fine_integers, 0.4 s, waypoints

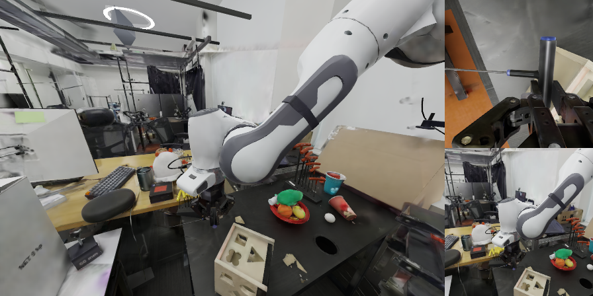R 598 326 187, 0 -7 -100, -58 -81 5, 15. Camera 325 529 564, 71 -61 -35, -65 -76 1
59781,32602,18724,29287,-9419,352,1539

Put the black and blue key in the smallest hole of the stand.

52944,18439,26201,27290,-7116,1216,7
